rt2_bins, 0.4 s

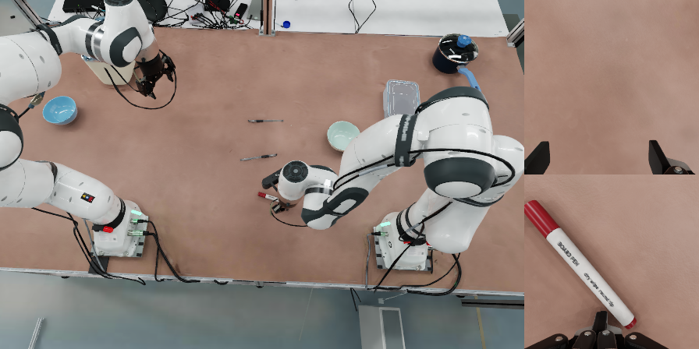R 73 -101 16, 0 -1 -100, 58 -81 1, 1. L 421 366 258, 0 0 -100, 84 -54 0, 89. Camera -249 -24 1133, 38 2 -93, 5 -100 0

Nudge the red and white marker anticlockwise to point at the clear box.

0 129 111 133 128 128 174 254 128 128 128 128 128 128 0
